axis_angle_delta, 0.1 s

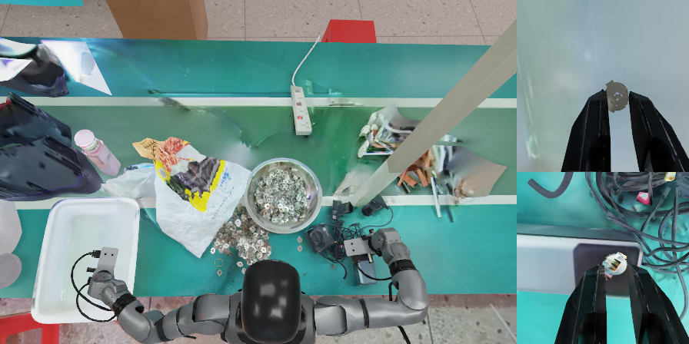R 197 -304 73, -3 9 -100, 98 18 -1, 16. L 103 530 33, 34 37 -87, -4 -91 -40, 16. Camera 26 46 1149, 37 0 -93, 4 -100 2

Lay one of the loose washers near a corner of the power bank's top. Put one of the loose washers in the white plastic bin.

right position: -0.1 -0.2 0.1; rotation: -0.20 0.34 -0.92 0.5; gripper: 0.0
left position: -0.1 0.3 0.3; rotation: 0.89 0.32 0.32 0.5; gripper: 0.0
